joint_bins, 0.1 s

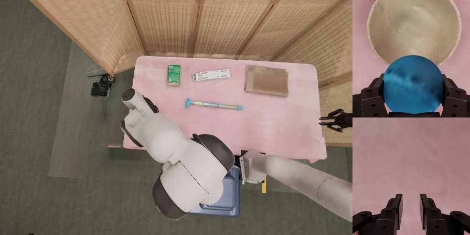R joints -12 -9 -38 -140 6 123 -2, 298 -550 192, 2 25 -97, -100 10 0, 20. L joints 51 -13 -1 -162 0 134 -40, 192 480 112, -16 -19 -97, 71 -70 2, 51. Camera 89 305 1023, 14 2 -99, 13 -99 0

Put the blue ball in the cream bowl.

128 128 128 128 128 128 128 61 128 128 128 128 127 131 130 34
